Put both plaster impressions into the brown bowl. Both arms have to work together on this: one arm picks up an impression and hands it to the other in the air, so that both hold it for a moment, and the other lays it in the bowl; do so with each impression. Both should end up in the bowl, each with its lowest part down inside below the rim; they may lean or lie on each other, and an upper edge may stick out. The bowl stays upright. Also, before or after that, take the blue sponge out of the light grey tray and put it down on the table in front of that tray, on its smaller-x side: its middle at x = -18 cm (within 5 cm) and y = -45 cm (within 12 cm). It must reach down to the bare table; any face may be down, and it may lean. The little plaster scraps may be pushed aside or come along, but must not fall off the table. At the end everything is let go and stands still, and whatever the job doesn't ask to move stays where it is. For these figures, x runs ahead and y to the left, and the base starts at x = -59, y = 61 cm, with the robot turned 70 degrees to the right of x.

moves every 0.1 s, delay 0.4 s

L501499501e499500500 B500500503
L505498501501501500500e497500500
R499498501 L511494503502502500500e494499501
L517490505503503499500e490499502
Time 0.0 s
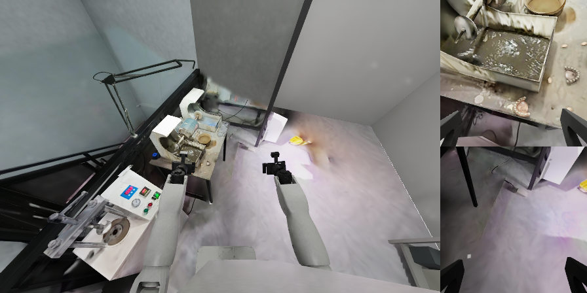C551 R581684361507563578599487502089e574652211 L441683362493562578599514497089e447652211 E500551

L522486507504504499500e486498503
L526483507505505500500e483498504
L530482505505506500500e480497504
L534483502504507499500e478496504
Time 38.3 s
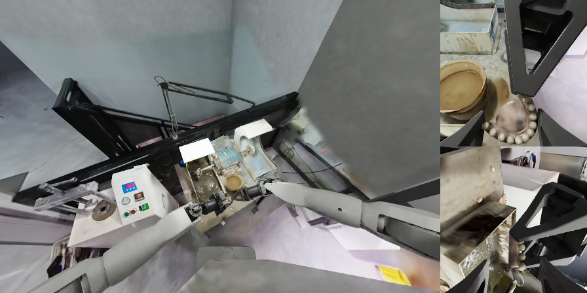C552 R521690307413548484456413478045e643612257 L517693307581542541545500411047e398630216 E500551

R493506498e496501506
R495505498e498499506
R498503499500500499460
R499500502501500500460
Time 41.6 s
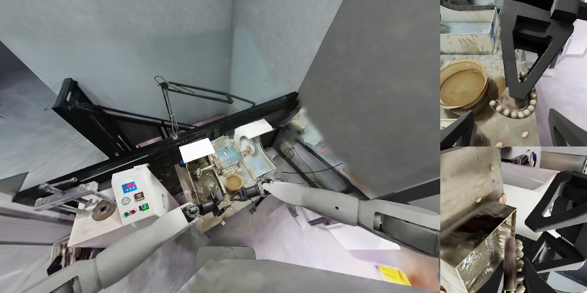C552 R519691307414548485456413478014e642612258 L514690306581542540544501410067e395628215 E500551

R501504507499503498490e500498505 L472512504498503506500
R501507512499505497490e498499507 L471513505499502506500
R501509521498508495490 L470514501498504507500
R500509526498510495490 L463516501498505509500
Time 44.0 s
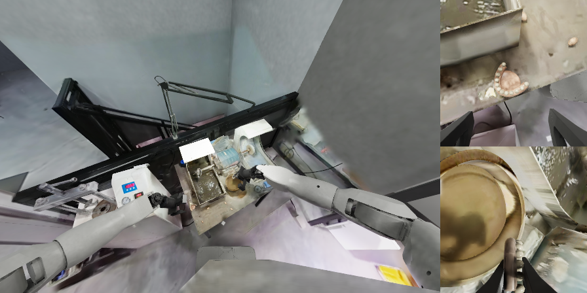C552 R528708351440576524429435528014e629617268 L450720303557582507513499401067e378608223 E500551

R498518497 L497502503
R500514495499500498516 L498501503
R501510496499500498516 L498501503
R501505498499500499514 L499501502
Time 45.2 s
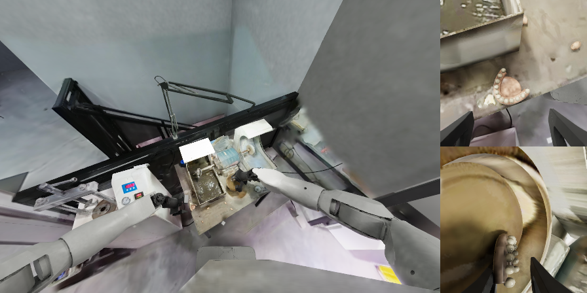C552 R526719353441577525429436529029e621622268 L451721304557581507513500401067e379610224 E500551

R506497501496500490500
R505496502496500490500
R505493501498500493500
R504489499499500496500
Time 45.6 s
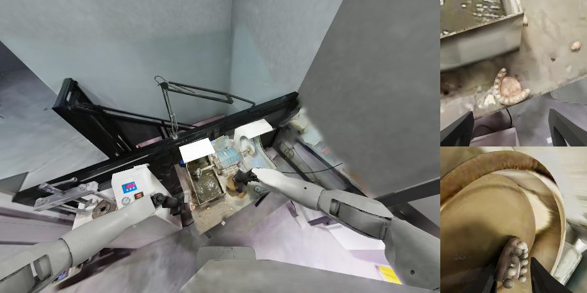C552 R528721350448582521424443531029e621622269 L451721304557581507513500401067e379610224 E500551

R510480496499500499505
R519474495499501500505
R522477498
R522481501501501502508
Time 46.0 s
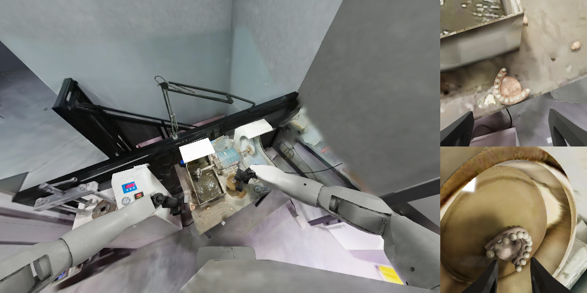C552 R531720350458589517417455533029e620620271 L451721304557582507513500401067e379610224 E500551

R520485500500501504508
R516488497499501505500
R516491498500501503500
R513493499500501502500
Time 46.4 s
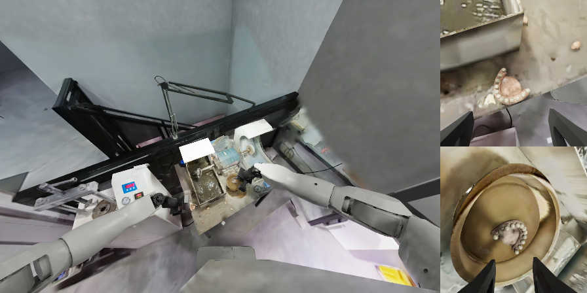C552 R535711347458589516417455534034e628616269 L451721304557582507513500401067e379609224 E500551

R509495497499500502500
R506497499
R506497500500500502500
R506496500
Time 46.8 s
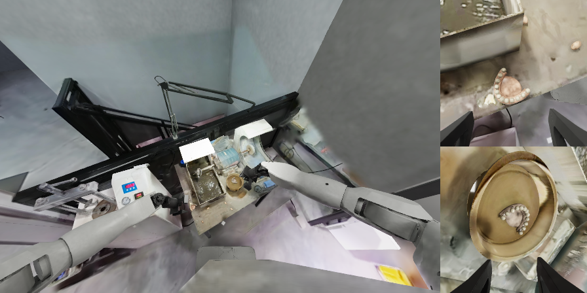C552 R540706347454587516420451535040e634613267 L451721304557582507513500401067e379609224 E500551

R508496499500501502500
R509496499
R507498499
R504499500
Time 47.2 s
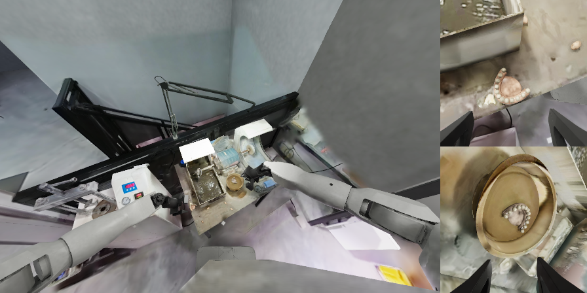C552 R542704346451586515421449535040e637612266 L451721304557582507513500401067e379609224 E500551

hold
hold
hold
R501502500
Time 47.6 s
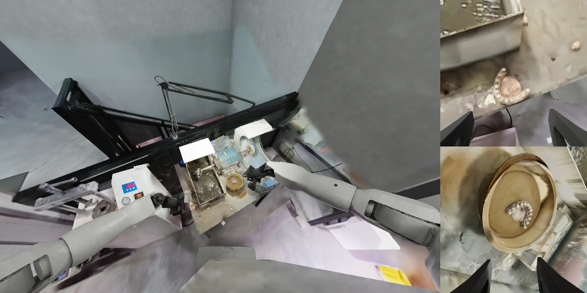C552 R545703346450585516422448536040e639610264 L451721304557582507513500401067e379609224 E500551

R501502500
hold
hold
hold
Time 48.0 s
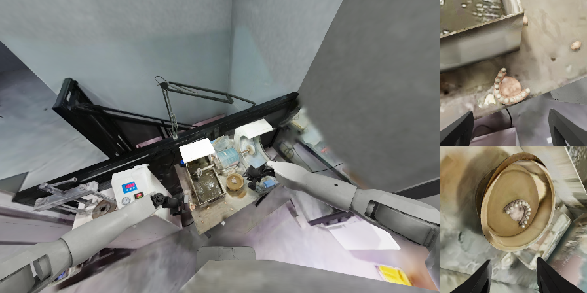C552 R544702346450585516422448535040e639610264 L451721304557582507513500401067e379609224 E500551

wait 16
L502506500500501501500
L505511501500502501500
L511520503500505500500
L518527502499507499500
L518526501499505499500
L516521501500503499500
L510515500
L506514500
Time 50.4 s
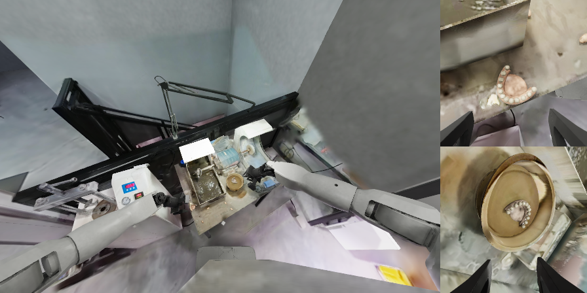C552 R544702346450585516423448535040e639610264 L452726305556583506509501400067e382613226 E500551

L504508499
L503504499
L503503499500500500460
L503503499500500500460
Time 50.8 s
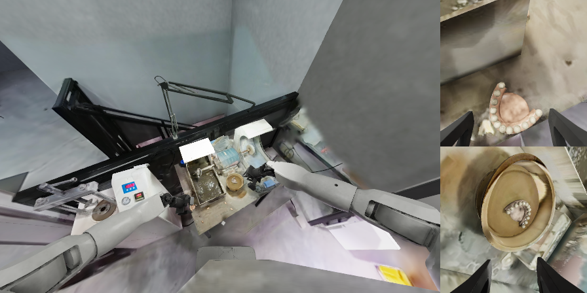C552 R544702346450585516423448535040e639610264 L457732306557582503505500400067e387618229 E500551

L502503498499500499460
L502502498499500499460
L501502498499500500460
L501502499500500500460
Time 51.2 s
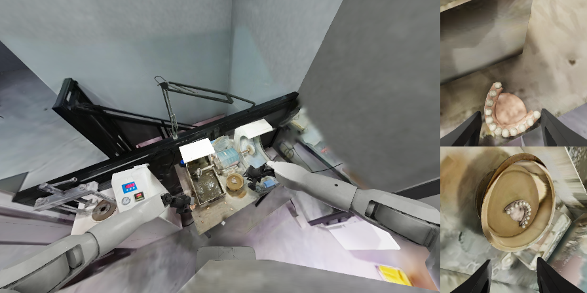C552 R544702346450585516423448535040e639610264 L457734306557582504505501400050e388619229 E500551

L501496499
L500490499
L498477500
L493467501
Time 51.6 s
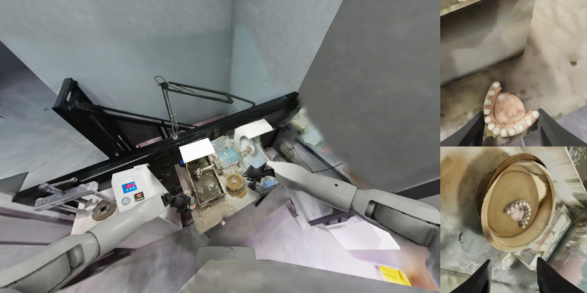C552 R544702346450585516423448535040e639610264 L457734306557582504505501400047e388619229 E500551

L492472502
R499500498500499502500 L492471503
R499499496500498502500 L495468501
R500499495501498502500 L499462500
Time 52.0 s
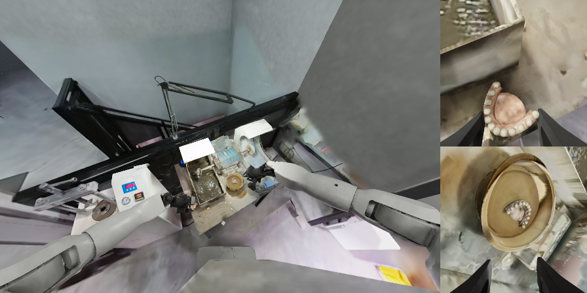C552 R544702346450585516423448535040e639610264 L459728305558582503504500400047e386617229 E500551

R498495490502494505500 L505465503501497497490
R496493483503491507500 L514469502502496495490
R499496486502494504500 L513480501502497496490
R500496486502494504500 L522489497501496495490
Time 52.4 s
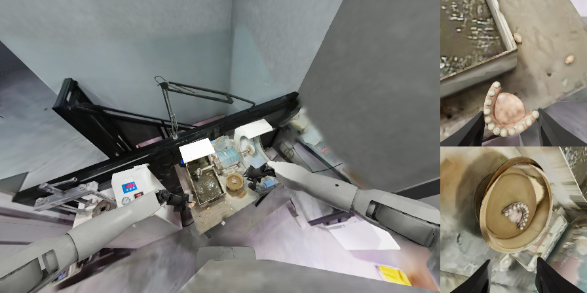C552 R544701345448584515423446534040e640610264 L458716305557582503505500400047e380610227 E500551

R496493483503491506500 L529493498501494493490
R496492479503490507500 L536492498502494491490
R498493479503491507500 L540490499502494491490
R498493480503491507500 L539491499502494491490e508512499
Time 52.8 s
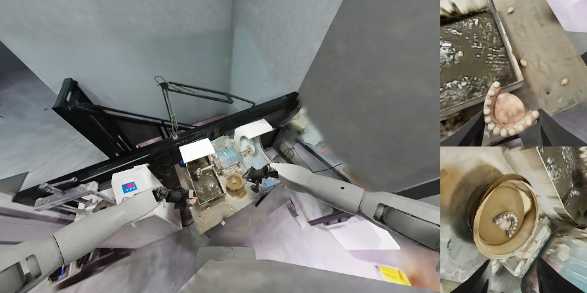C552 R543697341440579513425439525040e643609261 L463705307562578508509502400047e377606225 E500551

R497493480503491506500 L538492500502493491490
R498497487501494504500 L524495500501496494490
R498496487501494504500 L526493501502496494490
R496494484503492506500 L530492502503494493490
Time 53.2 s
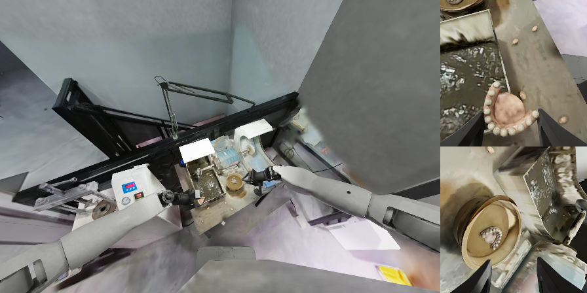C552 R541693334430571508430430511040e646607259 L476702306569571516519503402047e379610224 E500551

R497493481503491507500 L537491500502494491490
R499498486501495504500 L528493497501497493490
R499498486502495503500 L527494499501496493490
R497494483503492506500 L529492503502494493490
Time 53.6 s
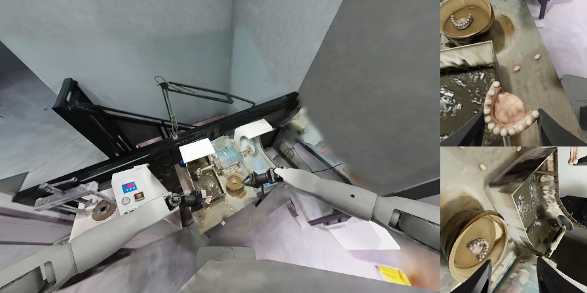C552 R539689329424565503435424501040e648606257 L487700307573565523527504404047e382614223 E500551

R496491480503490507500e505493502 L537491502503493491490
R499498488501494503500e504493504 L528493498502496493490
R498496491502495503500 L526494497501497493490
R494490493504494506500 L523494501501495494490
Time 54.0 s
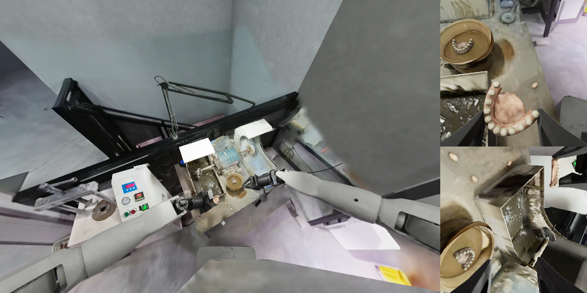C552 R538686323419559498442419492040e650604256 L498697307577557530534503406047e387619221 E500551

R495492490503493506500 L525494503502495494490
R498498493501496503500 L517495500501497495490
R494502495501498501500e499498507 L509497500501498497490
R489505493501498501500e497499508 L504499501
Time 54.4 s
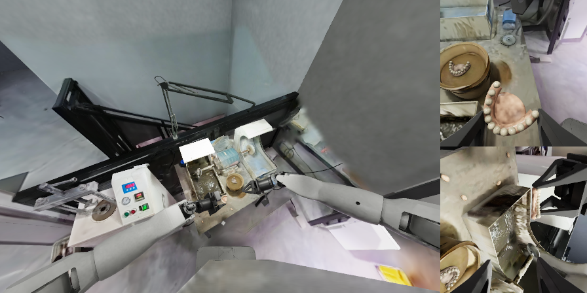C552 R537685316416554490447416486040e651603256 L509695306579550535539502408047e392625220 E500551

R487503495502498502500 L504499502501499498490
R486500499502498503500 L505498502
R489503497 L504499502501499499490
R491504497 L501500502
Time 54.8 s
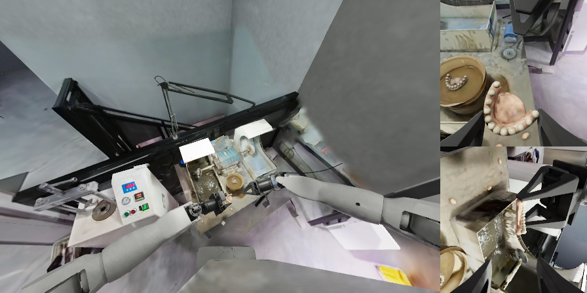C552 R535684313415550486453414480040e651602257 L516693307580544540544501410047e396629219 E500551

R492505498
R492506498 L498501501
R492506498 L498501501
R494504499 L498501502
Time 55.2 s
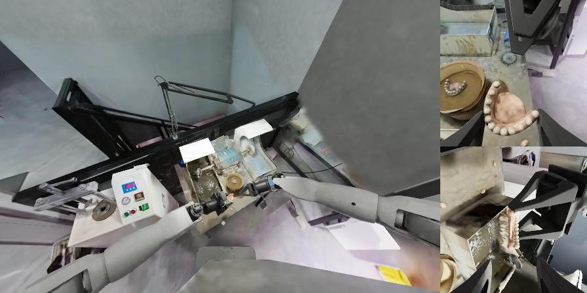C552 R531683311413548485456413477040e650603258 L519692307581542541545501410047e397630219 E500551

R497503499 L498501501
R498502500
R498502500
R499502500
